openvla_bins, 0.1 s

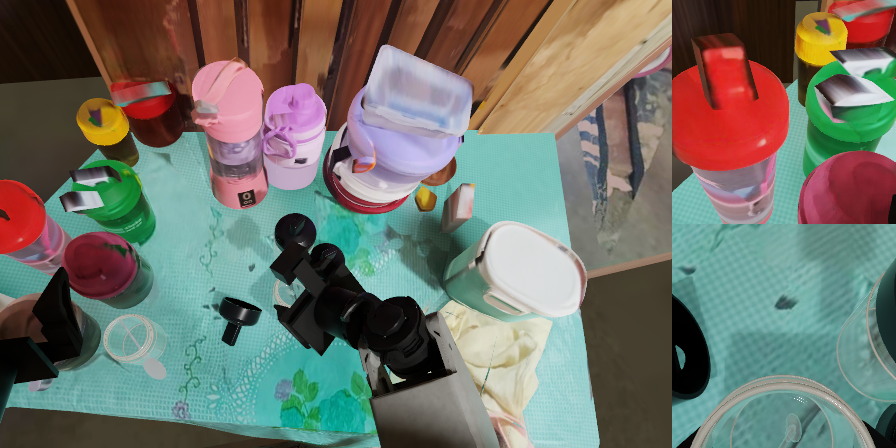R -60 99 590, -62 -10 78, 59 -71 39, 58. L -326 62 414, -20 -71 68, 97 -9 21, 89. Camera 646, 16 -36 -92

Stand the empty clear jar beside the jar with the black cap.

128 128 128 128 128 128 210 128 128 128 128 128 128 253
